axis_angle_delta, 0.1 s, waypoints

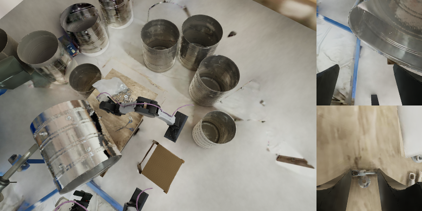R 535 -198 19, 77 -18 -61, -21 -98 2, 41. L 275 352 305, 83 -2 -56, -2 -100 0, 87. Camera -9 -16 1324, 14 -27 -95, -88 -48 0

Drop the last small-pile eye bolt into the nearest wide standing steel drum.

right position: -1.7 -0.1 7.0; rotation: 0.27 -0.96 0.01 5.1; gripper: 0.0
left position: 0.0 0.0 0.0; rotation: 0.53 -0.77 -0.36 0.1; gripper: 8.7
